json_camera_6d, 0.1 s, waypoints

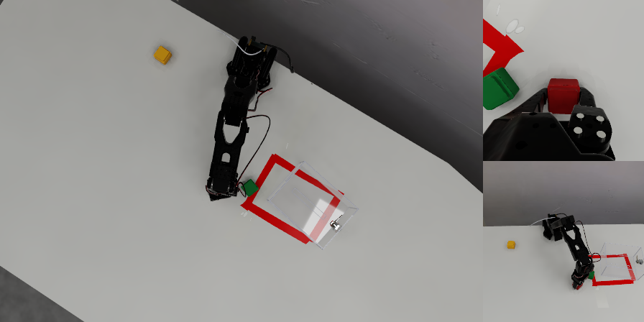R -51 70 991, -1 13 99, -98 18 -3, 31. Camera 1007, 0 -6 -100
{"arm": {"position": [-0.051, 0.070, 0.991], "rotation": [0.180, 0.975, -0.130, -0.984, 0.177, -0.033], "gripper": 0.031}}

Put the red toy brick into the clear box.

{"arm": {"position": [-0.052, 0.068, 0.993], "rotation": [0.180, 0.975, -0.127, -0.984, 0.177, -0.032], "gripper": 0.000}}
